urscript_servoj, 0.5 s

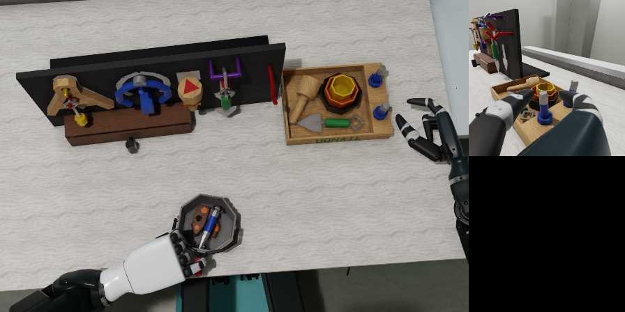R joints -30 -48 26 22 32 -5 -3, 573 -324 128, 65 76 -1, 76 -65 3, 30, tips -6 68 200, 0 115 198, -12 80 139, -35 88 135, -57 99 133. L joints -35 56 -67 -16 74 -9 39, 312 84 78, 20 -63 -75, 14 -74 66, 17, tips -15 89 186, -7 159 172, 5 111 123, 28 117 119, 51 127 115. Camera 150 28 1231, 30 -2 -95, -6 -100 0
servoj([-0.5174, -0.8430, 0.4584, 0.3842, 0.5579, -0.0813, -0.0541]) # right
rq_move(174) # right
set_thumb([-0.006, 0.068, 0.200]) # right
set_index([0.000, 0.115, 0.198]) # right
set_middle([-0.012, 0.080, 0.139]) # right
set_ring([-0.035, 0.088, 0.135]) # right
set_little([-0.057, 0.099, 0.133]) # right
servoj([-0.6166, 0.9841, -1.1712, -0.2757, 1.2870, -0.1503, 0.6823]) # left
rq_move(211) # left
set_thumb([-0.015, 0.089, 0.186]) # left
set_index([-0.007, 0.159, 0.172]) # left
set_middle([0.005, 0.111, 0.123]) # left
set_ring([0.028, 0.117, 0.119]) # left
set_little([0.051, 0.127, 0.115]) # left

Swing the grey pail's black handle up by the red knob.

rq_move(163) # right
set_index([0.000, 0.114, 0.198]) # right
servoj([-0.7733, 1.0005, -1.1324, -0.5939, 0.5742, 0.0546, 0.0329]) # left
rq_move(255) # left
